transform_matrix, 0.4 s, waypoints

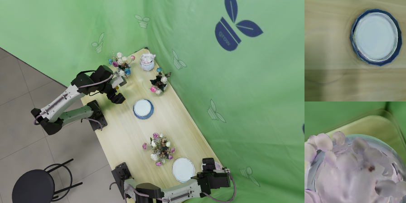R 469 -404 105, 49 -18 -86, -35 -94 0, 93. L 212 225 187, 46 -26 -85, 7 -94 33, 93. Camera 251 -92 1035, 11 21 -97, 88 -47 0
right matrix: 0.801 -0.349 0.486 0.469 -0.299 -0.937 -0.179 -0.404 0.518 -0.002 -0.855 0.105; gripper: 0.093
left matrix: 0.883 0.074 0.464 0.212 0.217 -0.940 -0.263 0.225 0.416 0.333 -0.846 0.187; gripper: 0.093

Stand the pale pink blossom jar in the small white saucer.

right matrix: 0.806 -0.349 0.478 0.482 -0.301 -0.937 -0.176 -0.409 0.509 -0.002 -0.860 0.103; gripper: 0.094
left matrix: 0.883 0.074 0.464 0.212 0.217 -0.940 -0.263 0.225 0.417 0.333 -0.846 0.187; gripper: 0.094
